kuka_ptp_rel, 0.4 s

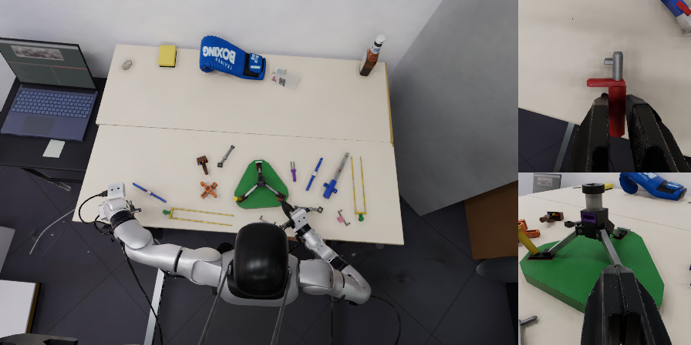R joints 6 -52 38 -24 29 -18 -5, 238 -67 68, 78 62 -8, 63 -78 0, 0. L joints -40 89 -55 50 -70 53 -41, 185 465 44, 24 7 -97, 32 -95 1, 11. Camera -13 14 1079, 33 1 -94, 6 -100 1

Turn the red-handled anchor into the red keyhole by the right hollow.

R: PTP_REL {A1 0.81, A2 0.04, A3 -0.55, A4 -1.79, A5 -4.43, A6 -2.49, A7 -2.09}
R: GRIP(28.0)
L: PTP_REL {A1 2.21, A2 5.33, A3 3.81, A4 -13.20, A5 -7.62, A6 1.83, A7 3.84}
L: GRIP(0.0)
